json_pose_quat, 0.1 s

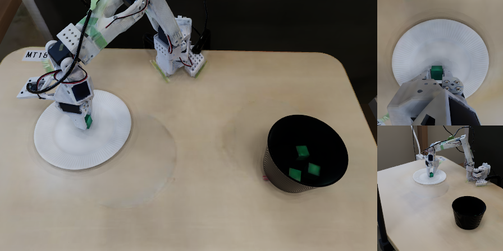R 157 -184 19, 2 -5 -100, 98 -19 3, 19. Camera 442 -14 451, -54 5 -84, 4 100 4
{"arm": {"position": [0.157, -0.184, 0.019], "rotation": [0.025, 0.770, 0.637, -0.007], "gripper": 0.019}}

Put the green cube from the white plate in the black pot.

{"arm": {"position": [0.159, -0.183, 0.020], "rotation": [0.026, 0.770, 0.637, -0.006], "gripper": 0.000}}
